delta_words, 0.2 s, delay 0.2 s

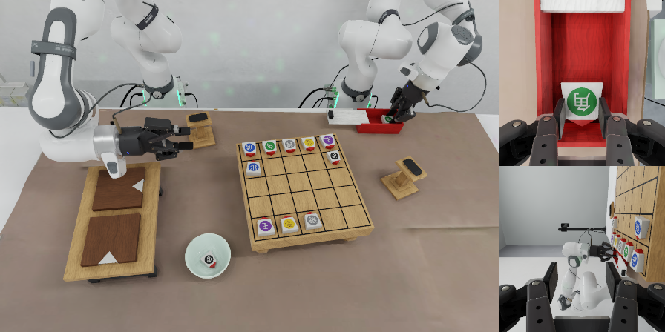R -145 621 535, 100 0 8, 0 100 0, 53. L 530 832 825, -21 98 1, -1 -1 100, 36. Camera 873, 1 81 59, 100 -2 0

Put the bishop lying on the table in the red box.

R right 4 down 14 near 20 tipnear 4 ccw 1 tipleft 7 close 9 L right 0 tipaway 0 open 15
